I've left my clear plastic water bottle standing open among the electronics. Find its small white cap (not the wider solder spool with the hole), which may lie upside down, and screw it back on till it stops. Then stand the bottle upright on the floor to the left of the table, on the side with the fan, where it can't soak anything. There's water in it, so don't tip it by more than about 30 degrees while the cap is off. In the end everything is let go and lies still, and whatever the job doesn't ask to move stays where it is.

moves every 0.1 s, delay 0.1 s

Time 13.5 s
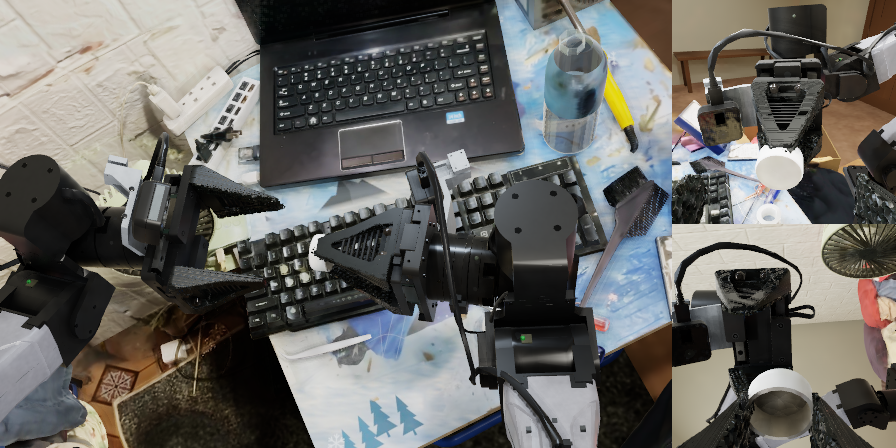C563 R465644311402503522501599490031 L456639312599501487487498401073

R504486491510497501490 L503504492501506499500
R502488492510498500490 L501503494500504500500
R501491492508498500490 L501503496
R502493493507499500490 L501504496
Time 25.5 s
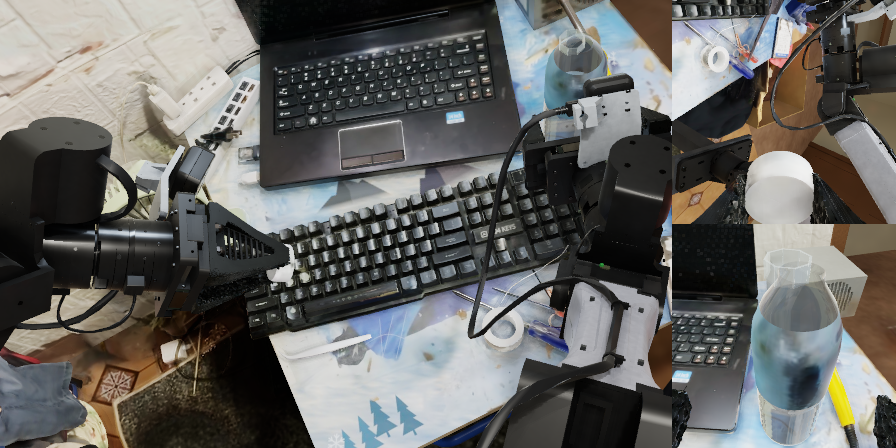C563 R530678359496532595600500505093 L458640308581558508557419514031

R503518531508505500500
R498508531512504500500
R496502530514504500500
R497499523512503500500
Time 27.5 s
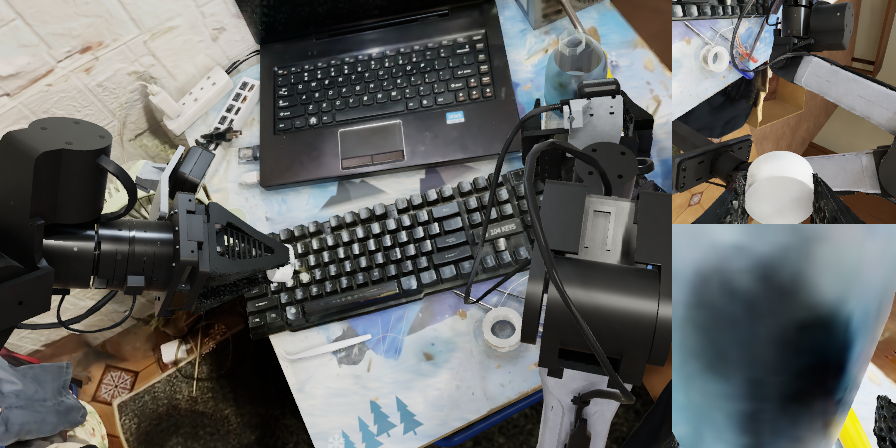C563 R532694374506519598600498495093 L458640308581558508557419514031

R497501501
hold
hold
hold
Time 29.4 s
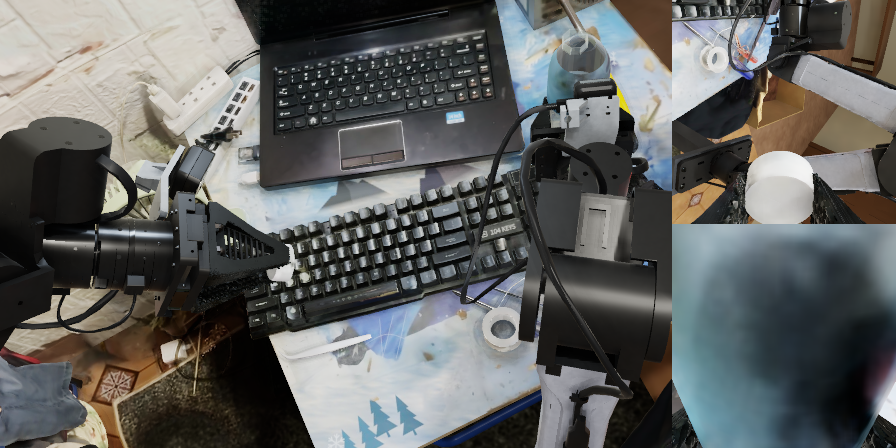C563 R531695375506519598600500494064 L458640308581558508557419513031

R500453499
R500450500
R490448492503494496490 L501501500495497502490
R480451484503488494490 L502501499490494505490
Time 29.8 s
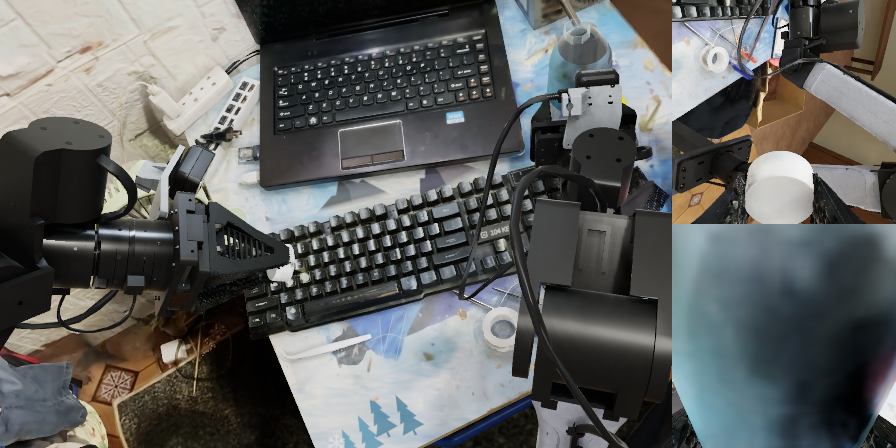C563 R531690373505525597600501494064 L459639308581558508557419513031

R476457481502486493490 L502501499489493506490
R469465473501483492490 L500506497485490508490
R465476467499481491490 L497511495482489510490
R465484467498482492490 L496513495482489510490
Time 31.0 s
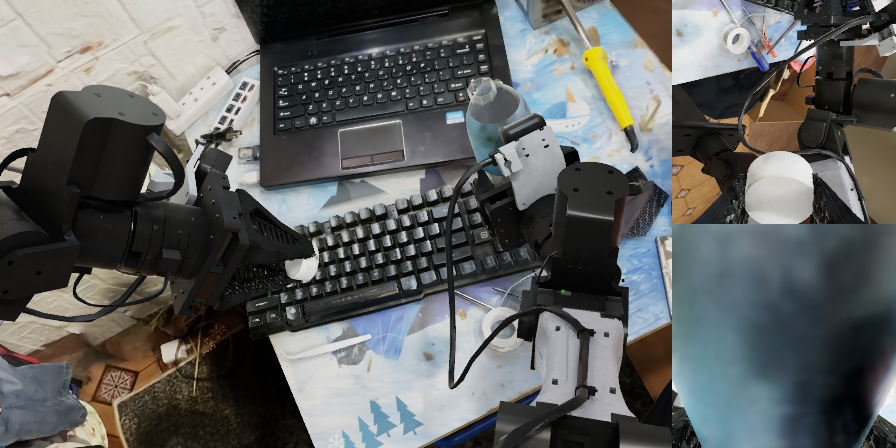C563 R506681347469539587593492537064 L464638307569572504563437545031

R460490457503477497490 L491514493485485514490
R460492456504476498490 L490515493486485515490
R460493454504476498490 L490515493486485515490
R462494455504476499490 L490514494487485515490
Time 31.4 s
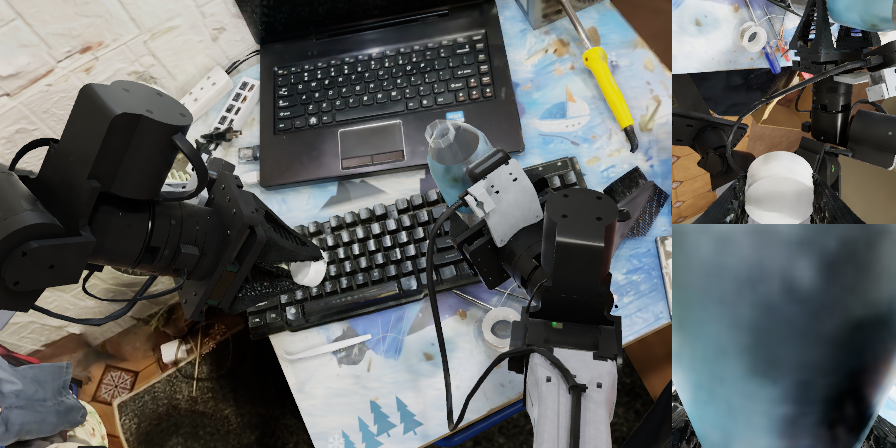C563 R498680338456540581586491551064 L465639306564577504563445555031

R462494454505476499490 L489514494488485515490
R462495453505475500490 L488513494489485516490
R464497454505476501490 L487512494490485515490
R464501452504476501490 L487514493491485516490
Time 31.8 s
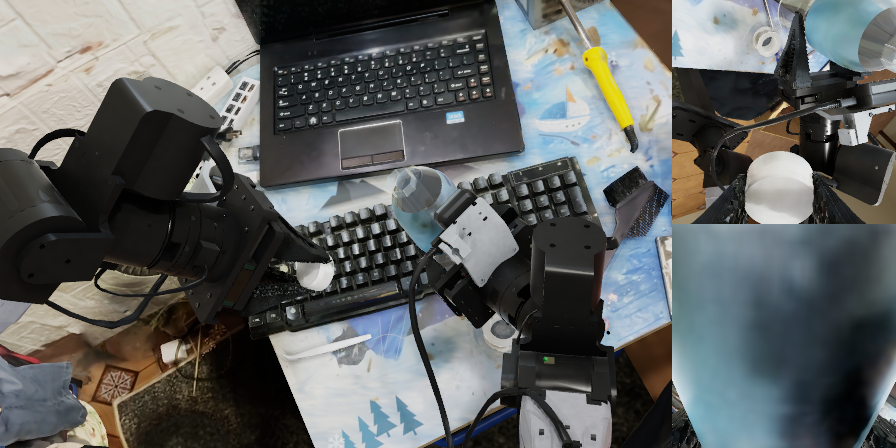C563 R489679328443539573575488565064 L466639305557582504562454564031

R466505453504477501490 L487516492491485517490
R469506454504478501490 L487517492492486518490
R476504463503482501490 L486516494493487516490
R481505469503484500490 L484518493494489516490
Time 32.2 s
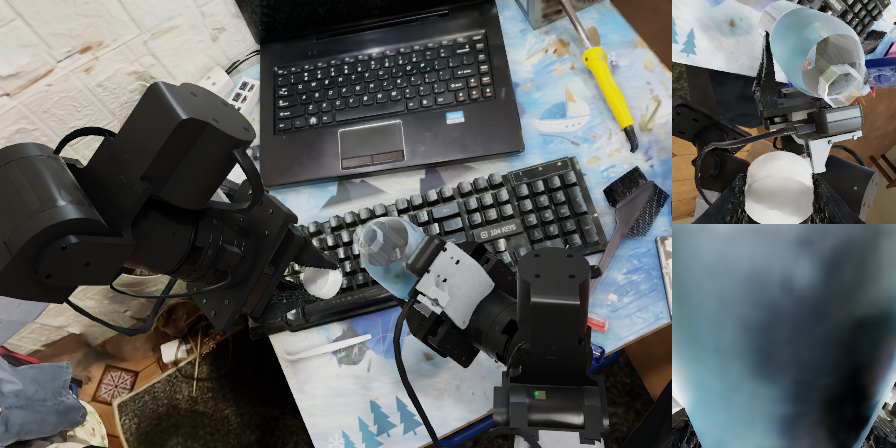C563 R481681317432538563563486576064 L468640304549587505560462570031

R483506472503485500490 L484518492495490516490
R484509472503486500490 L485518491496491516490
R485508473503487501490 L485517493496491515490
R486505476503488501490 L484516494496492514490
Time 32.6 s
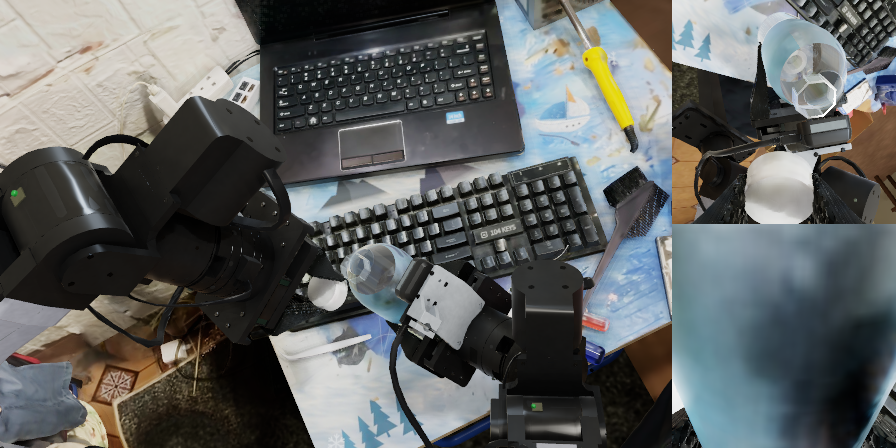C563 R478684312428539557556485581064 L468643302542591505560468573031

R487503479503489502490 L484514496497492513490
R487502480503489502490 L484513495497493513490
R488503479503489502490 L485513495497493513490
R488502479503489502490 L484514495497493513490
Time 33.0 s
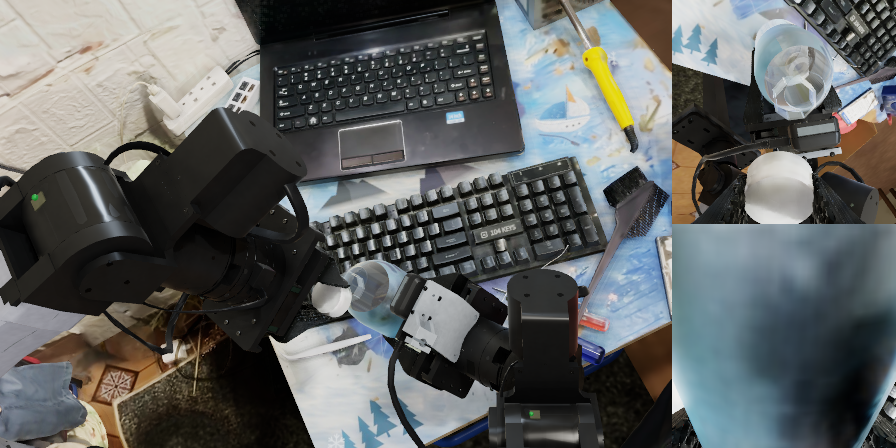C563 R477686310426540554552483583064 L469644301538592506559471575031

R489501481503490502490 L484513495497494512490
R489500483502491503490 L483512496497494511490
R490499484502492503490 L483510497497495510490
R491498485502492504490 L483510498497495510490
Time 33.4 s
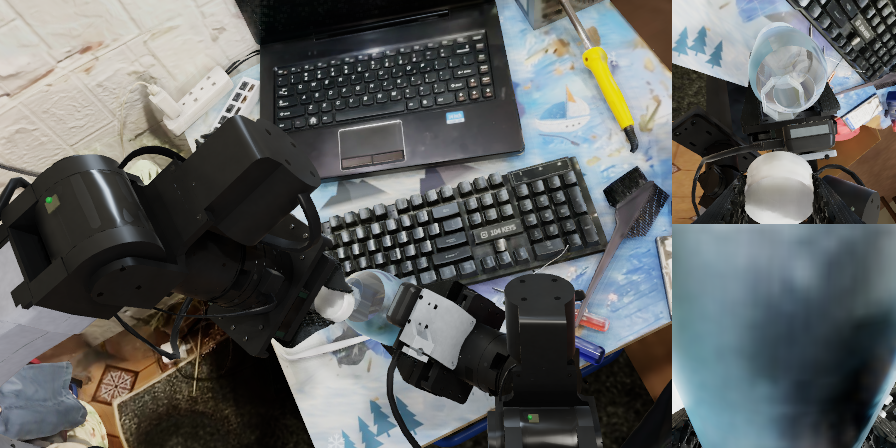C563 R476687308425541553550482585064 L469645300536593506559472576031

R492497486502493504490 L483509498497495509490
R492497486501493504490 L483510498497495509490
R493498488501494503490 L485508498498496508490
R495498492500495502490 L488507498498497507490
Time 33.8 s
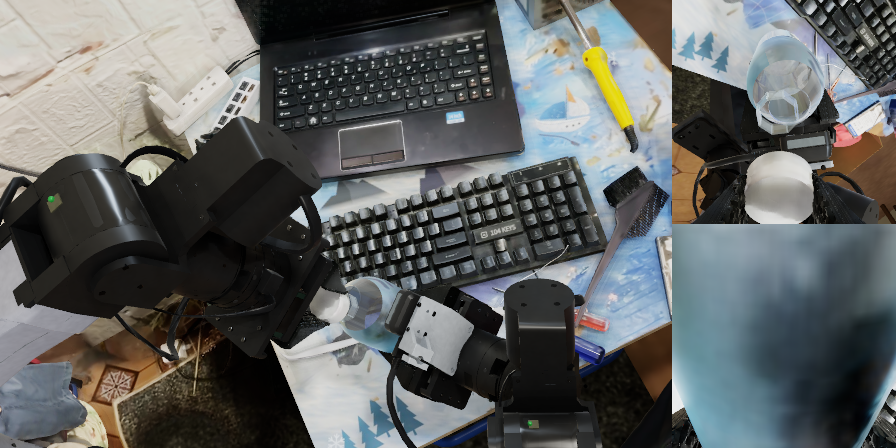C563 R474686306423539551547481586064 L467646300532594507558475577031

R497500495500497502490 L492506498498498505490
R498500497 L495504499
L498501499
hold
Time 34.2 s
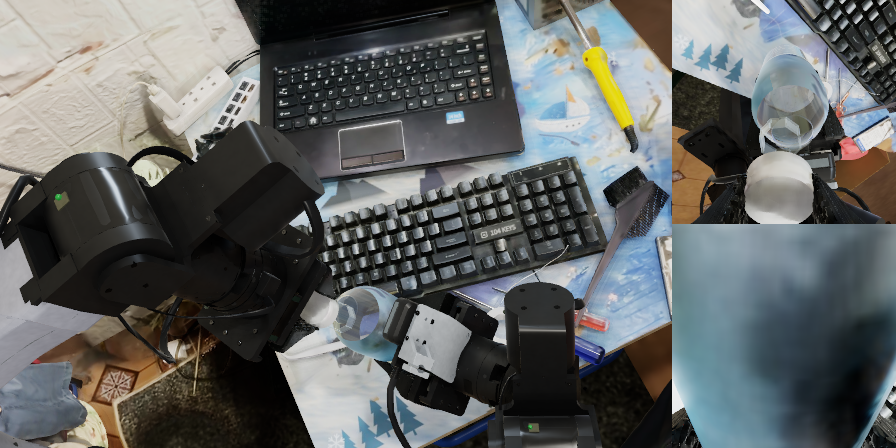C563 R473686304420537548544483588064 L465647300527596506558479579031

R501499502
R501499502
R501499502
R501499502
R501499502
R501499502
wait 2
L504506502501500499490
L508512504501500498490
L508515504
L509512504502500497490
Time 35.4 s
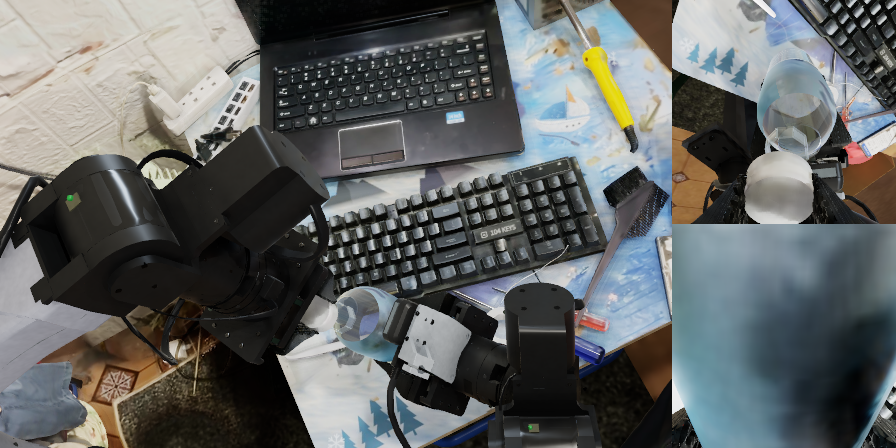C563 R473686305420537548544482588064 L464651300524597504558482579031

L510508504502500496490
L509507503503500496490
L509506503503500496490
L507506502502500496490
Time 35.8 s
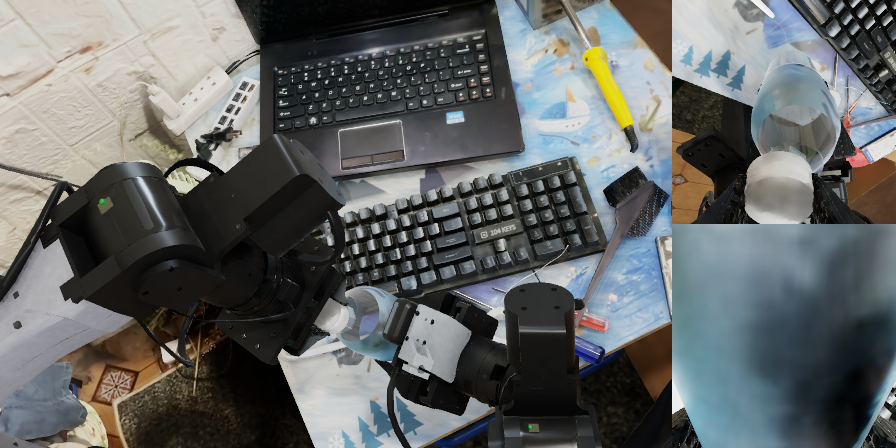C563 R473686305421537548544482588064 L466654300525597505558481579031

L504504501502500497490
L503503501502500497490
L502505500
L502508499501500499490
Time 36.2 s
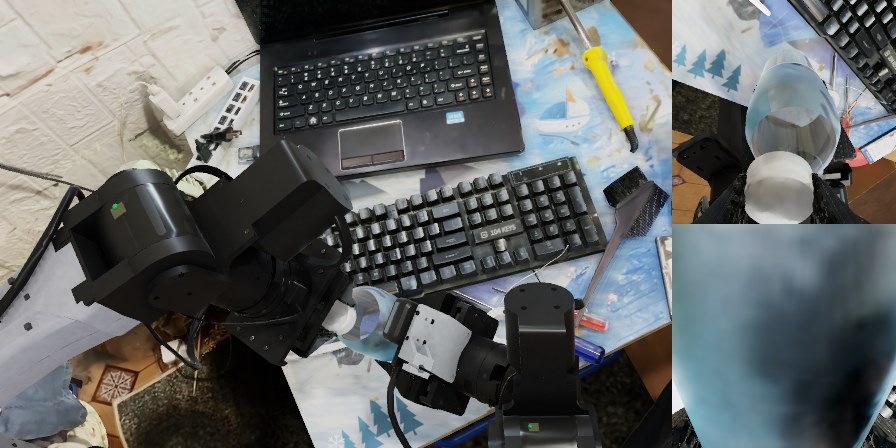C563 R473687305421538548545482588064 L467656301526596505558480579031

L502508499
R499497500 L502507499
R499497500 L502506498
R499496500 L502506498
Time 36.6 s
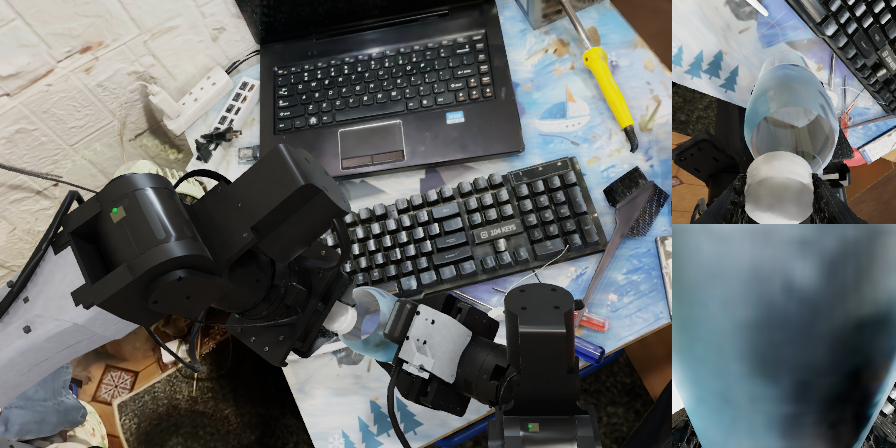C563 R473687305421538548545483588064 L467657301527596506558479579031

R499496501 L502506498
R499496501 L502506498
R499496501 L502505498
R499496501 L501505498
R499495501 L501504498
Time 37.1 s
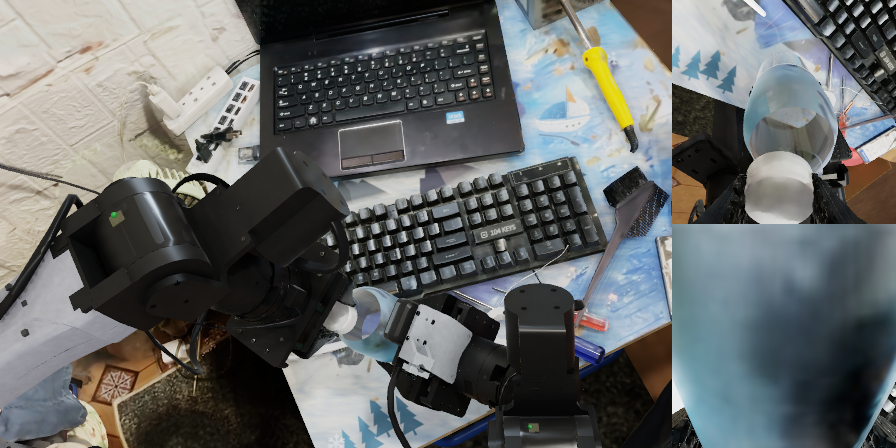C563 R474687304421539548545483588064 L467657301527596507557478579031

R499495501 L501504498
R499495501 L501504498
R498495501 L501504498
R498495501 L501504498
R499495501 L501504498
R499495501 L501504498
R499495501 L501504498
R499495501 L501504498
R499495501 L501504498504519502490
R499496501 L501504498509537504490
R499496501 L501504498514553505490
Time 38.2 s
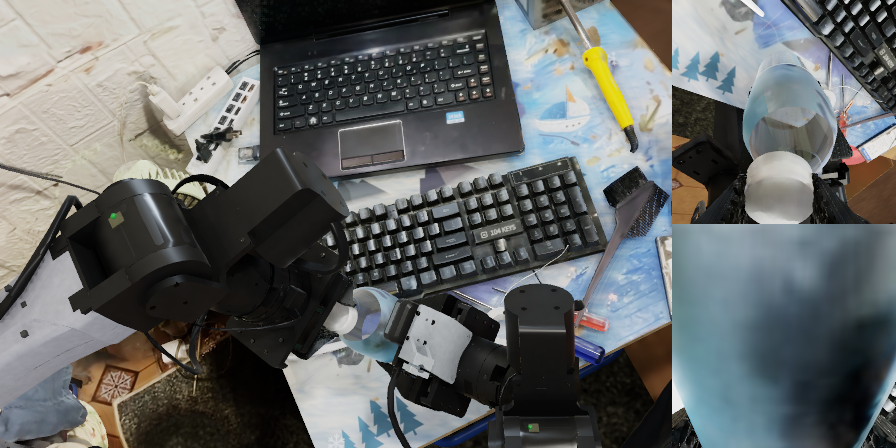C563 R474687304421539548545483588064 L467657301528596507562476575031

R499496501 L501504498516561506490
R499496501 L500504498517566507490
R499496501 L500504499518568507490
R499497501 L500505499513551505490
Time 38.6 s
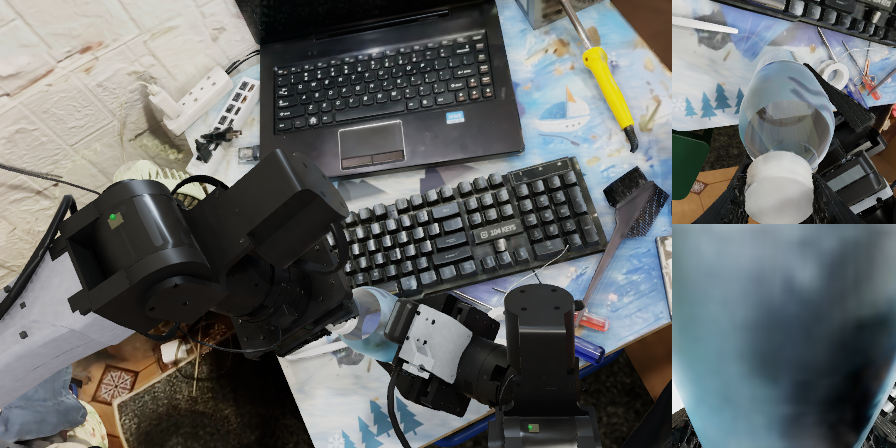C563 R474687305421539548545483587064 L467657301528596507591471530031

R499497500 L501505498508534504490
R499498500 L501505499503519503490
L501505499501511502490
L501505499500507502490
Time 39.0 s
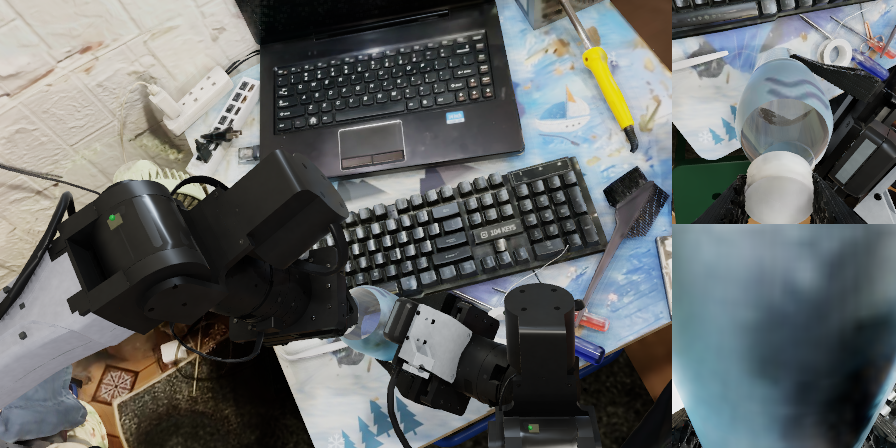C563 R474687305421538549545482587064 L467657300528596507596472497031

L501504499499505502490
L501504499499503501490
L501504499499503501490
L501505499499503501490
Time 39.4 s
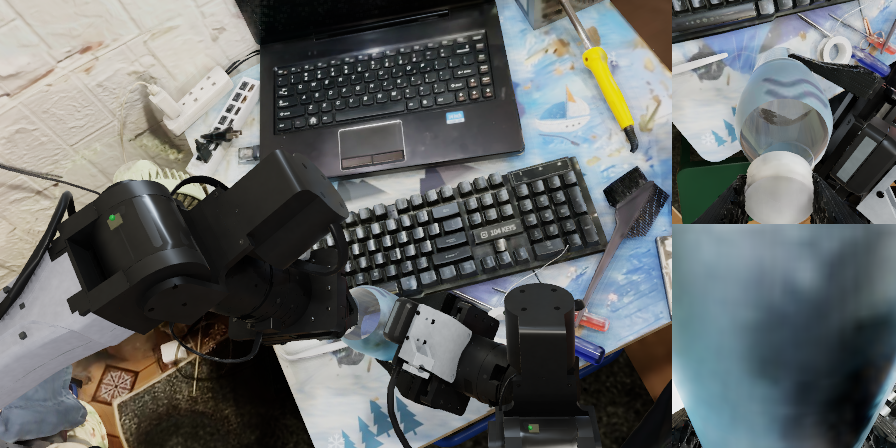C563 R474687305421538549545482587064 L467657300528596507596472494031

L501505499499503501490
L501504499499502501490
L501504499499502501490
L501505499499502501490
L501504499505525503490
L501505499512547505490
L501504499517565507490
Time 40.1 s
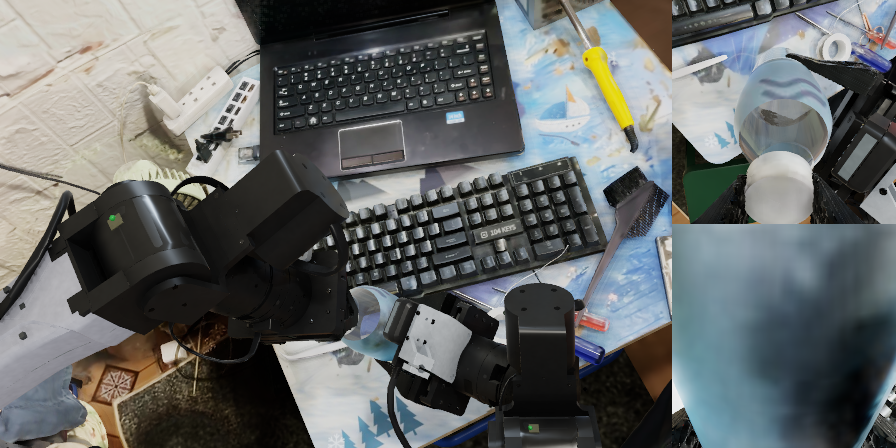C563 R473686305421537548545482588064 L467657300528596507595473484031

L501504500520575507490
R501502501 L500504500521580508490
R501502500 L500504500522583508490
R501502500 L501504500523584508490
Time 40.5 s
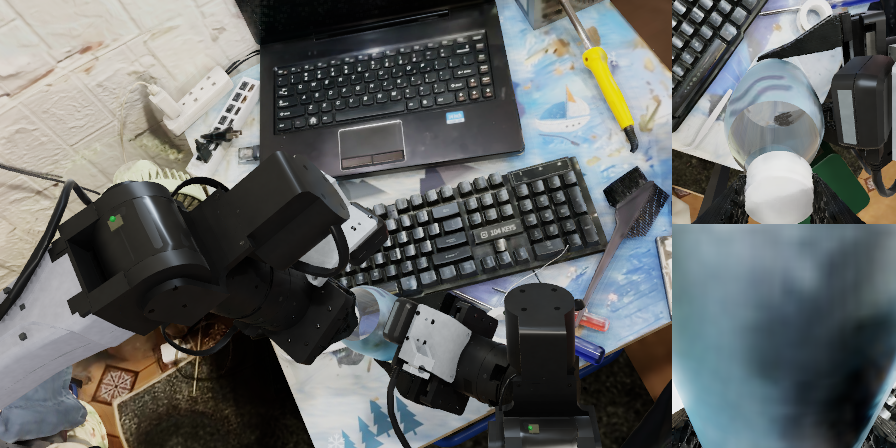C563 R473686305420537548545482588064 L467657300528596507565486425031

R501502500 L501504500523585508490
R501502500 L501504500523586508490
R501502499 L501504499523587508490
R500502499 L501504499524589509490
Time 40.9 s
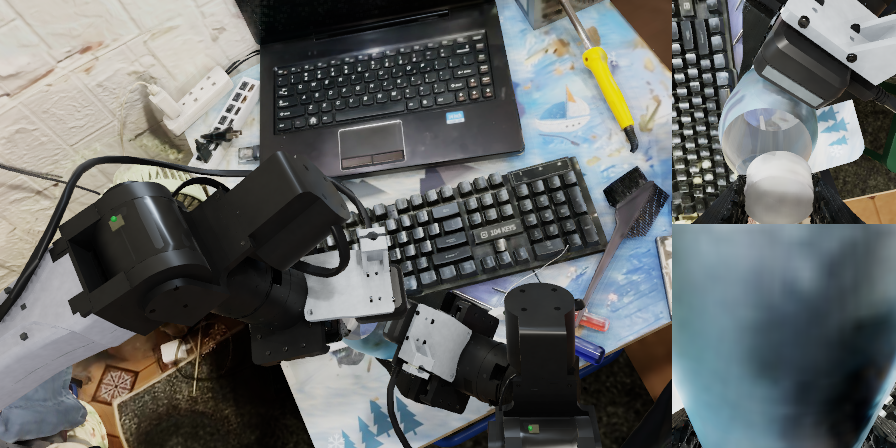C563 R474686305421537549545480587064 L467657300527596508491511401031

R500502498 L500504499525593509490
R499503497497499500490 L499501498521579508490
R498503496497499500490 L499498497517566507490
R498503496497499500490 L499498496512550506490
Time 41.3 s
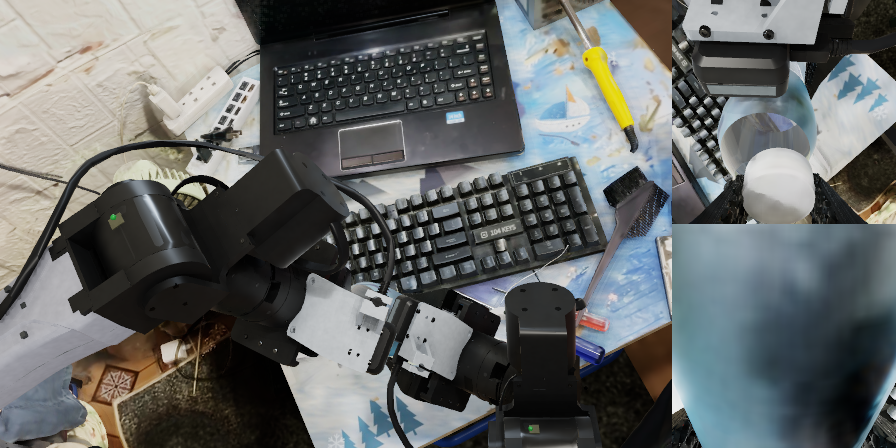C563 R474686306422537550546479586064 L467657301527596509449522417032

R498503496497499500490 L501498495507535504490
R498503496497499501490 L501498495504526503490
R499503496497499501490 L501498495502521502490
R499503496497499501490 L501498495502519502490
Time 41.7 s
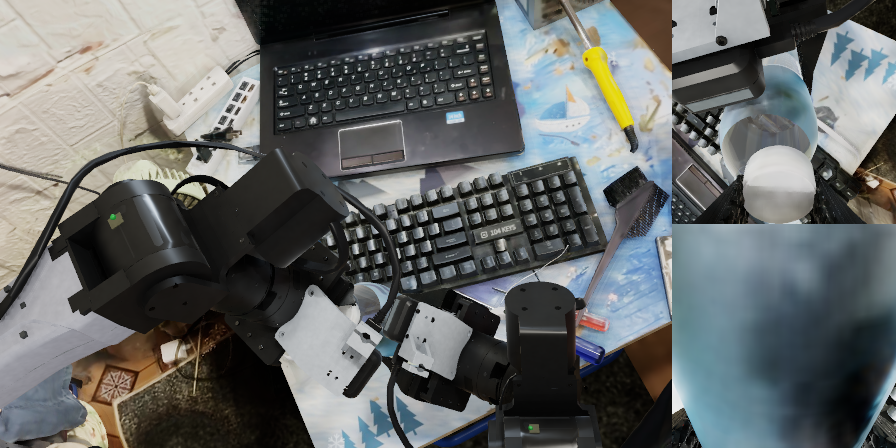C563 R474685306422537550546479587064 L466657302527596509433526431031

R499503496497499501490 L501498495501518502490
R499503497497499500490 L501498495501517502490
R499504497 L501499495501516501490
R499504497 L501499495501515501490
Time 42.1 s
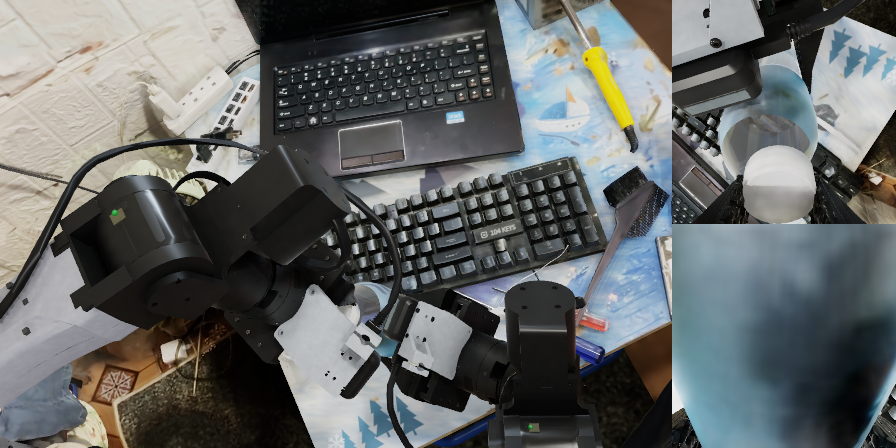C563 R474685306422537550545480587064 L466657302526596509430525433031

R499504497 L501499495501513500490
R500504498 L501499496501511500490
R500503499 L501499496501509500490
R501503500 L501499497500506499490
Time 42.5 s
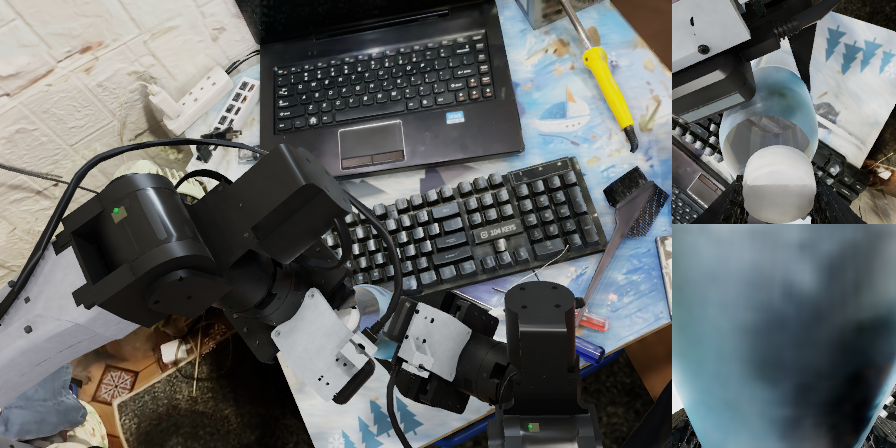C563 R473685305421537548545482588064 L466657301526596507424525439031

R501502501 L501499498500503499490
R501502502 L501499498
R502501503 L501499499
R502501503 L502499500499497499490
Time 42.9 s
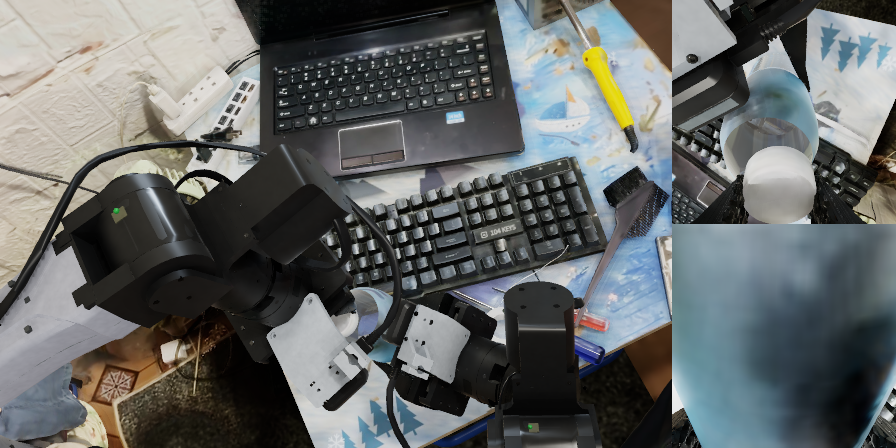C563 R473686304420537547544482588064 L466657301526596506420525445031

R502501503 L502499500499496499490
R502501503 L502499500499496499490
R502501503 L502499500499496499490
R502501503 L502499500500496499490
R502501503 L501499500500496499490
R503501503 L502499500500497499490
R502498503501502499531 L501495500500497499490
R501495503501502499531 L499491500500497499490
R502498503500503499521 L498487502500497499490
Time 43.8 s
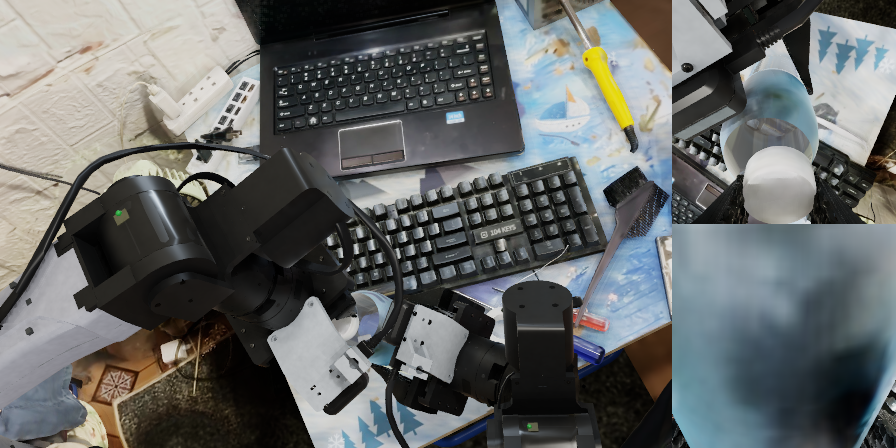C563 R472684304419536546542481589083 L466657299525597504419523446031

R505508501497504498500 L495481509502494498490
R509511503496506496500 L481479514504489498490
R512511505496507495500 L467478519505484497490
R515511506496508494500 L455477522506480497490
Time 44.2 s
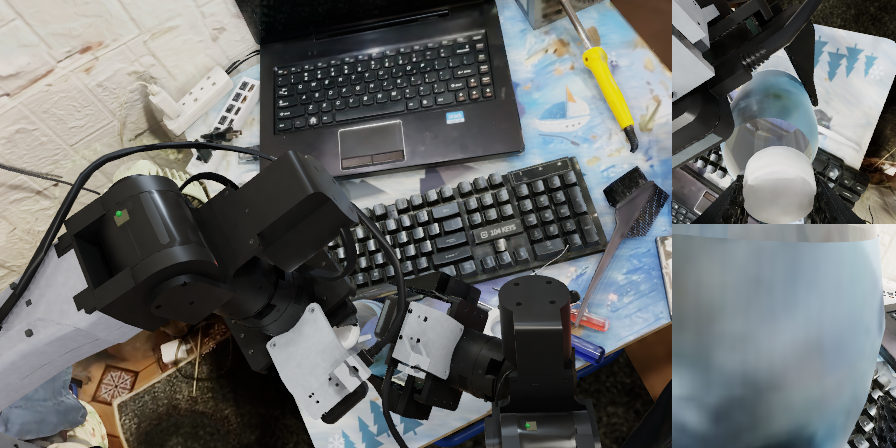C563 R471680305417532545541480589094 L466656298525597503419522446031

R514514504495507494500 L456478520506481498490
R516518502494507494500 L452480516507479499490
R517520501493507494500 L450485514507478500490
R518519501493507493500 L444487516508475500490
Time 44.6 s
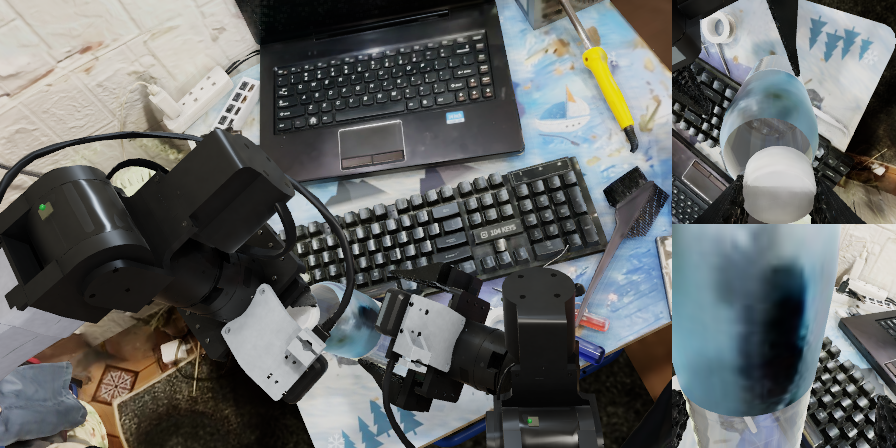C563 R472677306417531547542477588094 L456651301527596507427525436031

R516518499492505493500 L439486516509473501490
R514520495491504494500 L439486516511472500490
R513523493489503495500 L445488515511474500490
R513524490489502495500 L445491512510473501490
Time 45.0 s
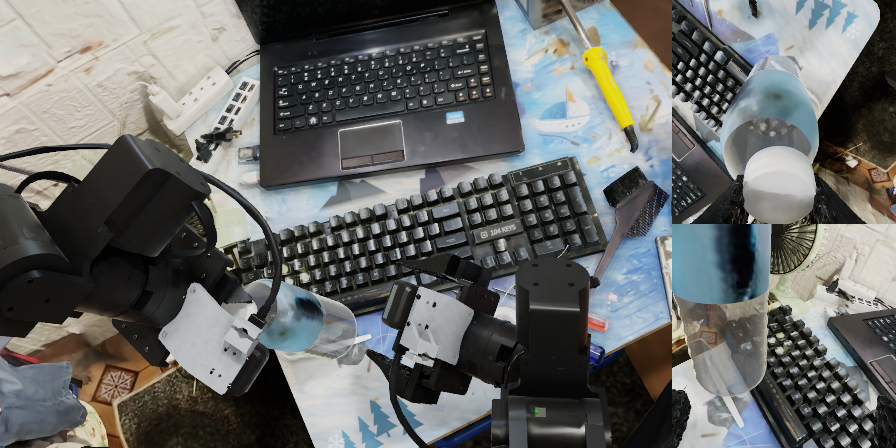C563 R474675307418532548542475587094 L442650302524596512438525425031

R513522489489502495500 L444494510510471501490
R512521489489502496500 L449495509509473501490
R512520487489502496500 L448498506509472502490
R513520485488502497500 L448501504509470502490
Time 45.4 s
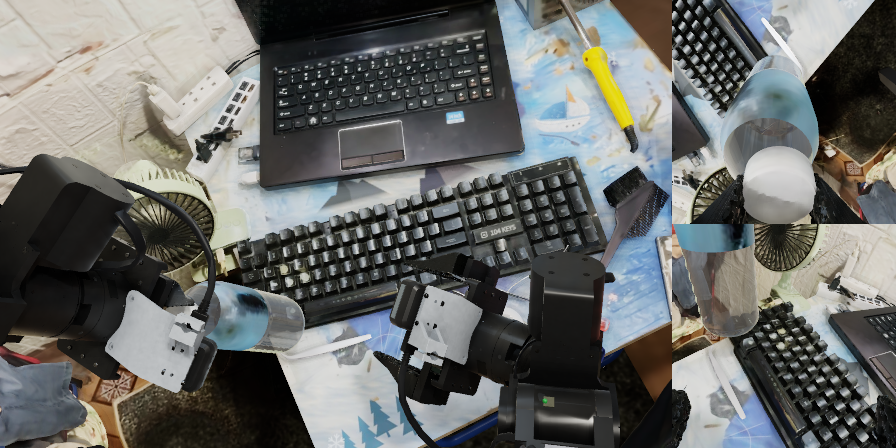C563 R476675307418533547540475588094 L429650301522596518453526416031

R512520486489502497500 L455502505508474502490
R511519483489502498500 L454505502507472503490
R511518480489502498500 L454509502507469503490
R510518482489502498500 L462507504507474503490
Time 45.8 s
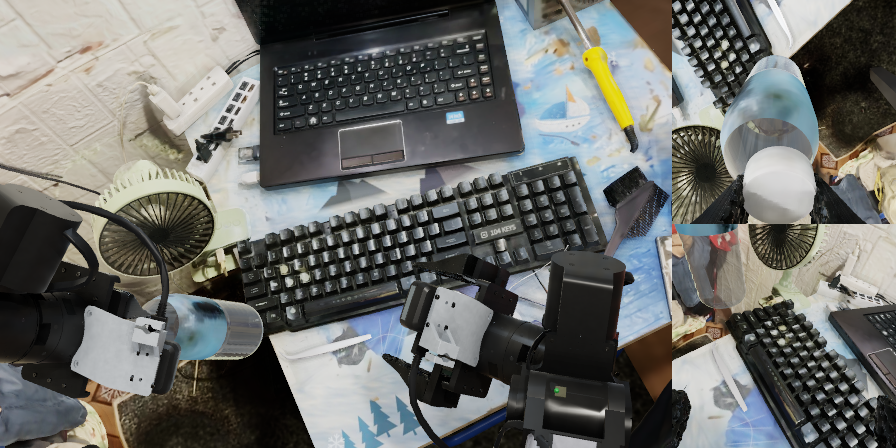C563 R479674306418533546540476588094 L419653299517596521470526408031

R510515481491503498500 L462510503506472504490
R510514479491504499500 L462513504505471504490
R510514479491505499500 L460521505503467505490
R507513479491504500500 L459523506503466506490
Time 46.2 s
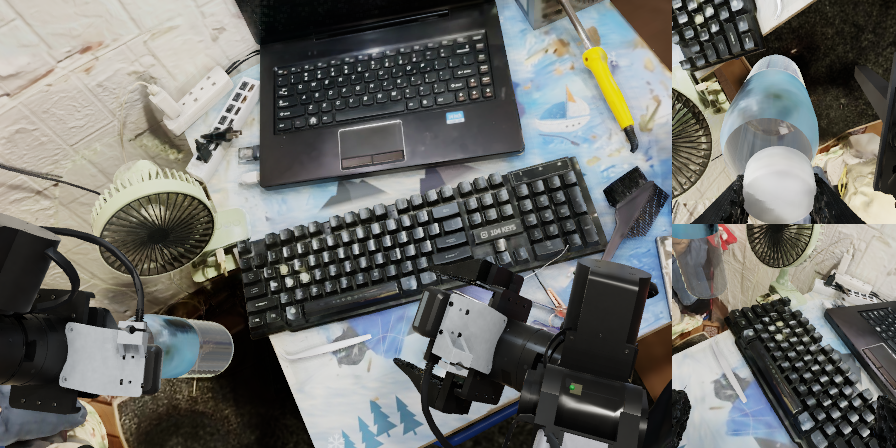C563 R482673304419533548542475587094 L410659295511597520489521403031

R503514481491502499500 L461523509503466507490
R501515483491502499500 L461523512503466508490
R501516485490502499500 L460522514504466510490
R501517487490502499500 L459521515504467511490
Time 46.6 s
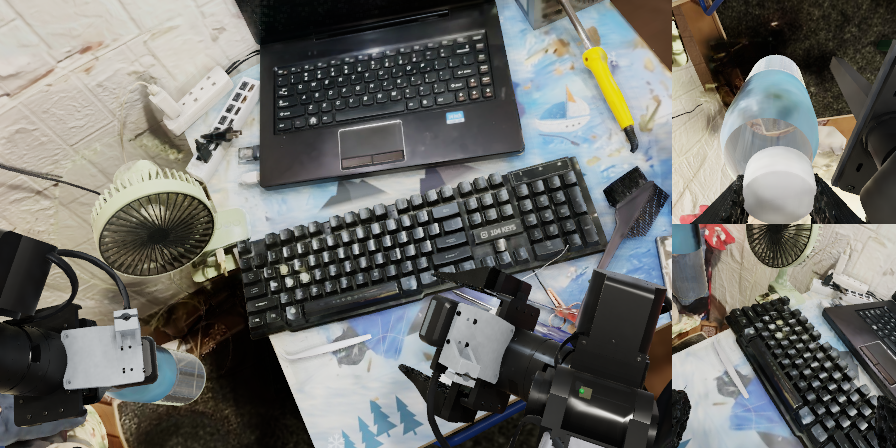C563 R483672302419533549542474587094 L402669294502599513515512402031

R501517488490503500500 L457521514504467513490
R502517488490503500500 L455521513502467514490
R501516489490503500500 L452521511501468516490
R500516489490502500500 L450520508501468517490
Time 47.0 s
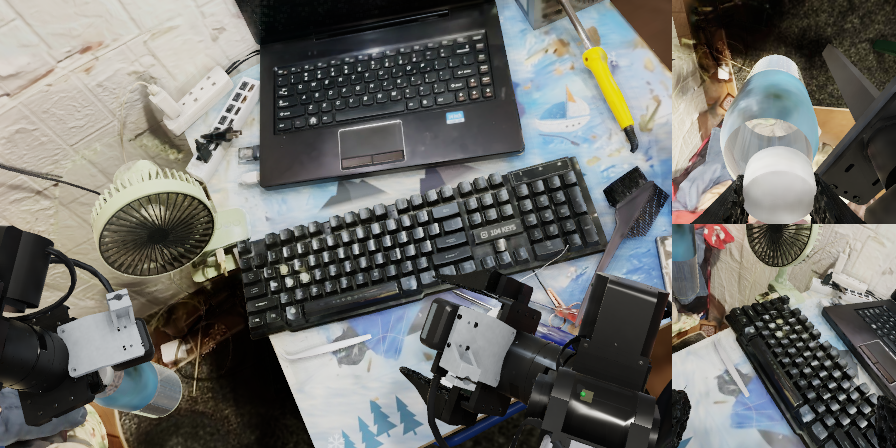C563 R483672302420533550543474586094 L394677295494600506539508408031

R499515490491501500500 L449520505500469518490
R499513492492501500500 L448520503500469519490
R500509495494501500500 L447521501498469519490
R500505498497501500500 L446522500497469519490
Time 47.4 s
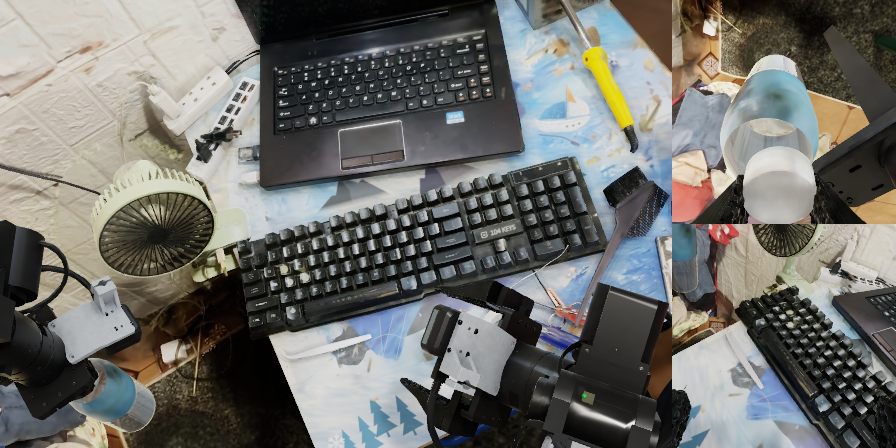C563 R483675299420536548544480588094 L385685295486599498561507421031

R500502500 L446525501496470518490
L448528501495471518490
L456521500497477517490
R500498501 L461523503497480515490
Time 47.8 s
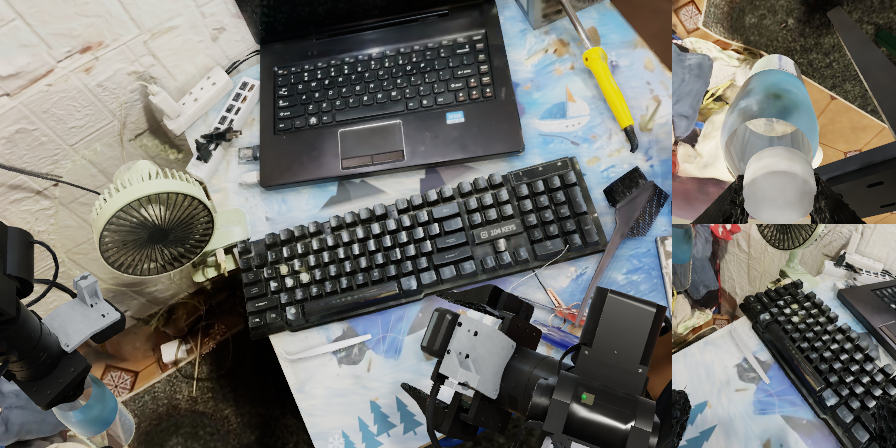C563 R483676299421537548544482588094 L376695296483597485578504437031

R500498501 L464526505498482513490
L464534506496481511490
L469524501496484511490
L472525502497486510490
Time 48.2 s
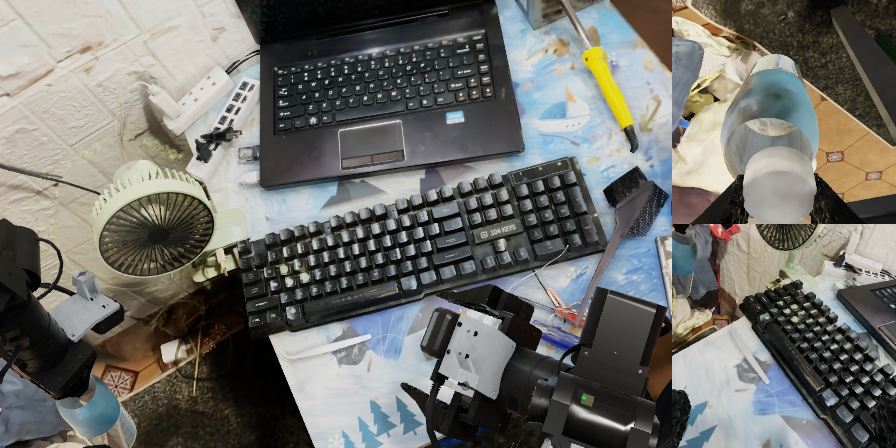C563 R483676299421537548545482588094 L371706299485596478585502448031

L475527503497487509490
L476536503496486507490
L479527500496488507490
L480527500497488507490
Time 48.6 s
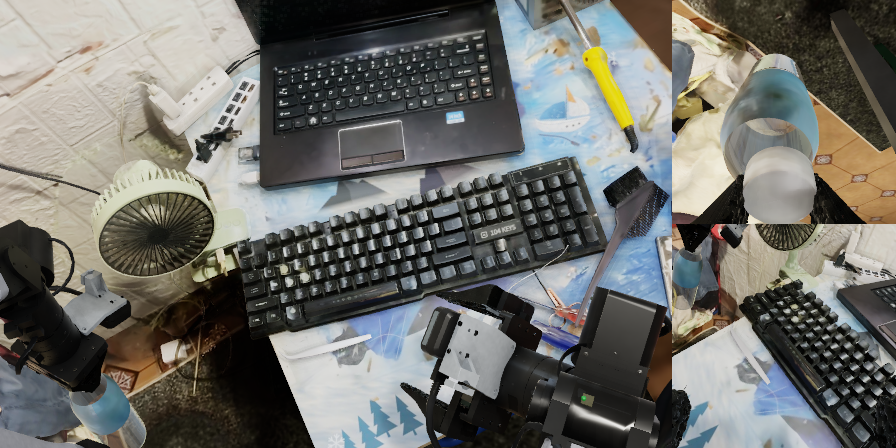C563 R483676299421537548545482588094 L369717303488596474589499454031

L480529501498488507490
L480537500496487506490
L481528498497488507490
L479527500498488508490
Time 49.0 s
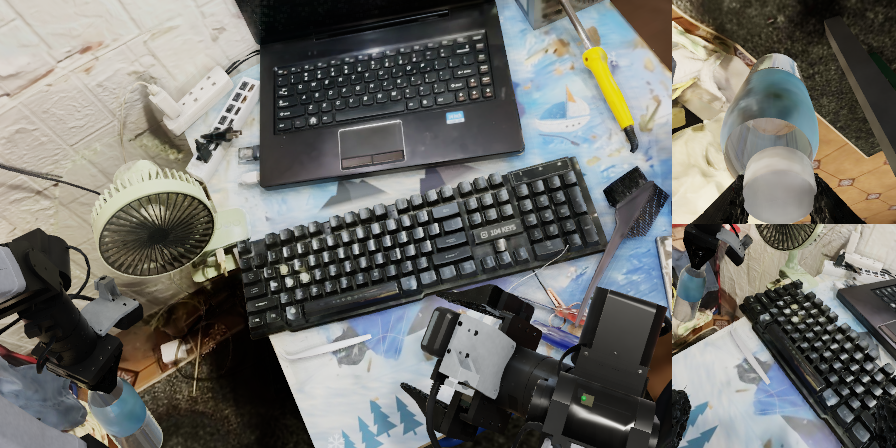C563 R483676299421537548545482588094 L369729304492595470591495459031

L477529502499487509490
L476537500498486508490
L478528497498488508490
L478527496499488508490
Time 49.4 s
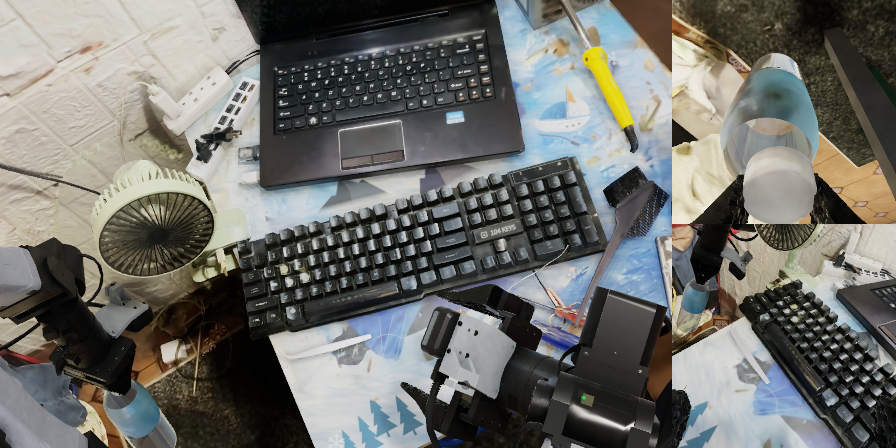C563 R483676299421537548545482588094 L368740306495595469594494466031

L477529496499487509490
L477538496499486508490
L479529493498488508490
L480528493499487508490
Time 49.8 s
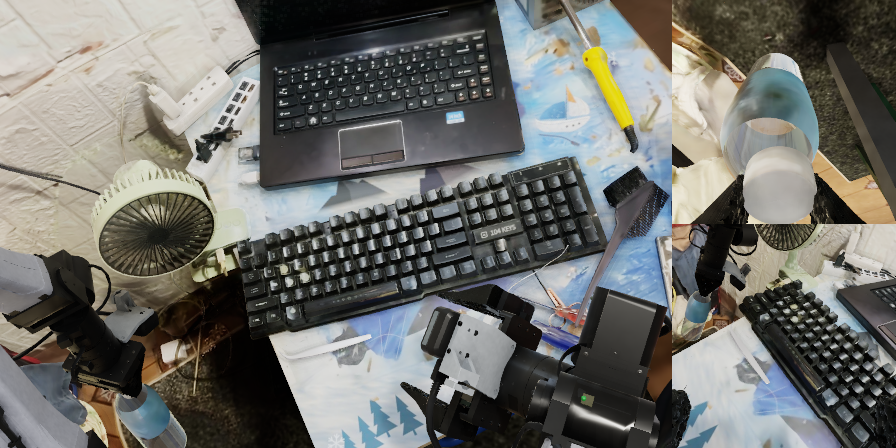C563 R483676299421537548545482588094 L366752307497595470596494472031

L479530494501487508490
L478539495501485508490
L480530492500487508490
L481530494501487507490
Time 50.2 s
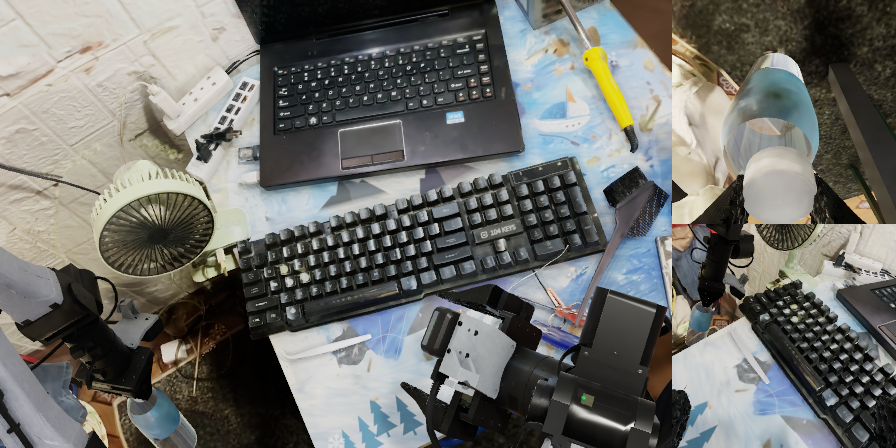C563 R483676299421537548545482588094 L365763307499596473598495480031

L482531496503487507490
L481540498504485507490
L483530495503487507490
L485530496504487506490
